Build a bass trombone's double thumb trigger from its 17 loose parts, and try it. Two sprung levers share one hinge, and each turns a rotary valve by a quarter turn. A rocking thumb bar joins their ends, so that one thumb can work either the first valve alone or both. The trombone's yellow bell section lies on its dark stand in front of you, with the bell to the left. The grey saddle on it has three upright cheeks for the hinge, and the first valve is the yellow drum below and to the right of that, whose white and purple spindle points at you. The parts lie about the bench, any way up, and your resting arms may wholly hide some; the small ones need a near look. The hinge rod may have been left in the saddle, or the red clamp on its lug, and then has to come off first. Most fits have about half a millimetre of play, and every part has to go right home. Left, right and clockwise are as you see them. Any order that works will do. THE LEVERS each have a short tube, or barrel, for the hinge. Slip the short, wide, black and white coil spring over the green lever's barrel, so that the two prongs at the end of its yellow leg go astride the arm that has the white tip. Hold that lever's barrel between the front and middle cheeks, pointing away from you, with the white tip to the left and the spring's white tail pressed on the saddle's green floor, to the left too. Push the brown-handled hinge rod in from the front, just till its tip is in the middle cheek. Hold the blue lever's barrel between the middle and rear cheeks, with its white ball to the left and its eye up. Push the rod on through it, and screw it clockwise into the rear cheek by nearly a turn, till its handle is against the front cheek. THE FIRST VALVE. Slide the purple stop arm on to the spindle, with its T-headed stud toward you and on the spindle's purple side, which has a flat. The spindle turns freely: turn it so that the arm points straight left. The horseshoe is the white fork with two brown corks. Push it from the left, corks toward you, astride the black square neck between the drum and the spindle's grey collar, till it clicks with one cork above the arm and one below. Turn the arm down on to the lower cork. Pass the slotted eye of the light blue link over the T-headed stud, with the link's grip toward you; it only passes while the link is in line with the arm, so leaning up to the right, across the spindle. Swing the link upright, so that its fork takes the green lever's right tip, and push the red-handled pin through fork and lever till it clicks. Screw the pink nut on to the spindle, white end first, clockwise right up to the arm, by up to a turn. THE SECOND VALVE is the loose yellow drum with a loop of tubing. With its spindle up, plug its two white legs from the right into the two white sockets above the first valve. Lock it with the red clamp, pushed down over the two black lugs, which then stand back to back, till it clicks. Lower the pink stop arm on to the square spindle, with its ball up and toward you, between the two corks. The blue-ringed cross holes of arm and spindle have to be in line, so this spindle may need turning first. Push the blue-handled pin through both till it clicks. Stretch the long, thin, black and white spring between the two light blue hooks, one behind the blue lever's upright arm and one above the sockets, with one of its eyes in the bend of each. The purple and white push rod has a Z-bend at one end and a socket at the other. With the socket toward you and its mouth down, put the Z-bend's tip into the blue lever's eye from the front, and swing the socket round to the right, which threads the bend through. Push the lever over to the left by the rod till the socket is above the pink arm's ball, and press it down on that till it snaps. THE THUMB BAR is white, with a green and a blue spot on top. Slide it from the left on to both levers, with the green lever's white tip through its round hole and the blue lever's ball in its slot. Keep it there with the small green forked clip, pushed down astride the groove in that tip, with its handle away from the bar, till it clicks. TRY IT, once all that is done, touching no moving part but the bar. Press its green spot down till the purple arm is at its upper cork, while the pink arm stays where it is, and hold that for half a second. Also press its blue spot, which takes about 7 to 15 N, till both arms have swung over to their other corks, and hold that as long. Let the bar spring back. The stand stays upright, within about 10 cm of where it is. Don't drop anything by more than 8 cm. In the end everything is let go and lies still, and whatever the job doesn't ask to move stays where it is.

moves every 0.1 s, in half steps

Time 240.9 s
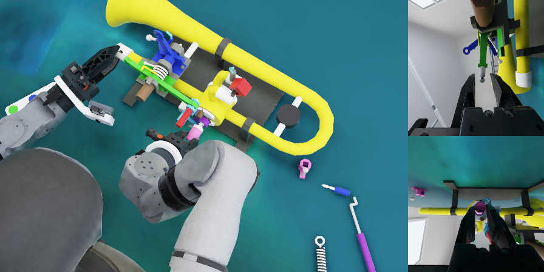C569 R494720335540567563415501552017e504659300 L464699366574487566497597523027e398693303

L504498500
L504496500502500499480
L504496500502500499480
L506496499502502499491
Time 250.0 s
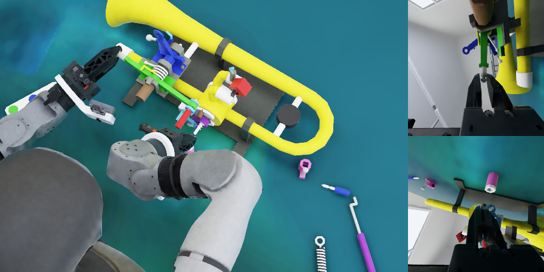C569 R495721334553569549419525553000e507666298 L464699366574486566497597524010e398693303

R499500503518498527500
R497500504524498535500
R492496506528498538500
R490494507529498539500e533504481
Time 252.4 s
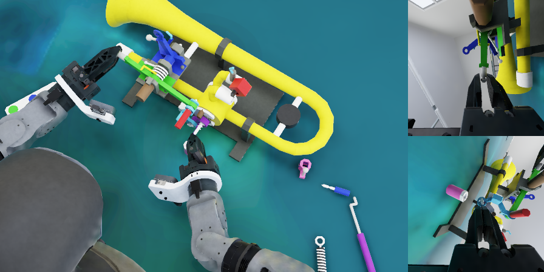C569 R494722336485534593464411526000e528686266 L464699366574486566497597524010e398693303

R496488500
R494490501
R494490501
R495492503
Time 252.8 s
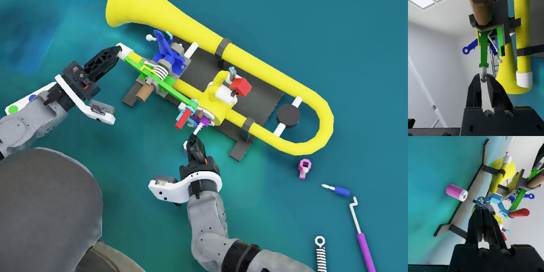C569 R494722336485534593465410526000e528686266 L464699366574486566497597524010e398693303

R495492503
R496494502
R496494502 L500500500500500500516
R496494502 L500500500500500500516
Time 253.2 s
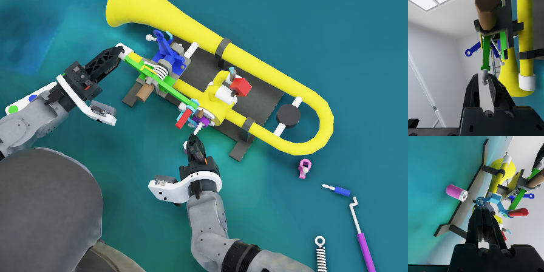C569 R494722336485533593465410526000e528686266 L466697365575485564499597524019e399693303

R496494502 L494506505499496503510
R496494502 L488510508497494504500
R496494502 L490508507497494504500
R496494502 L491508504
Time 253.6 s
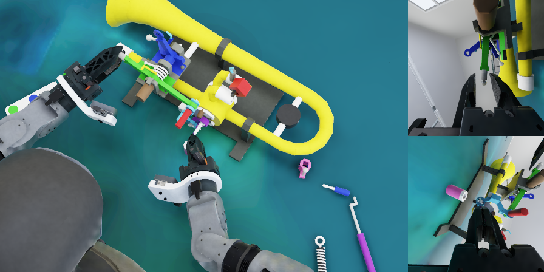C569 R494722336485533593465410526000e528686266 L465698366575486565498597524025e399693303

R496494502 L495504503
R496496502
R496496502
R498496501
R499496503
R498496501
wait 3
L492502493
L484502486
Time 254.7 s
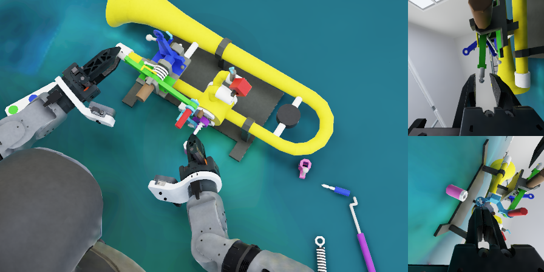C569 R493721336485533593465410526000e528686266 L464699365574487566496597523025e398693302

L483500484
L490496489
L492496493
L491498491
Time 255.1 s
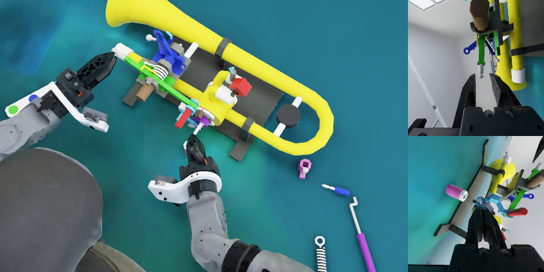C569 R493721336485533593464410526000e528686266 L461700363574487566496597523025e396692300

L488500490
L488500490
L488498490
L492498493
